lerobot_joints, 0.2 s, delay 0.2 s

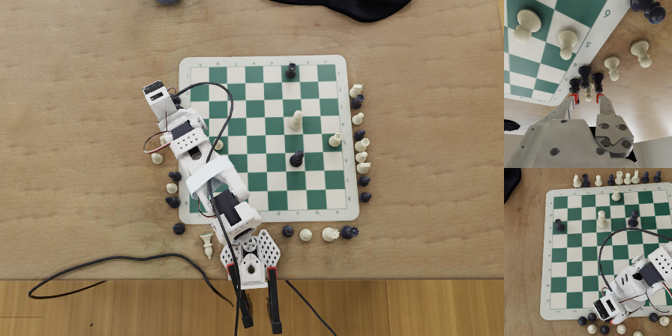R joints -27 3 20 37 -269, 237 128 58, 45 23 -86, -43 90 2, 23. Camera 1 0 715, 20 -2 -98, -7 -100 1
{"j1.pos": -27.2, "j2.pos": 3.4, "j3.pos": 19.8, "j4.pos": 36.6, "j5.pos": -269.3, "grip.pos": 20}

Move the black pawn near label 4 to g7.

{"j1.pos": -27.3, "j2.pos": 13.3, "j3.pos": 12.8, "j4.pos": 39.0, "j5.pos": -269.5, "grip.pos": 21}
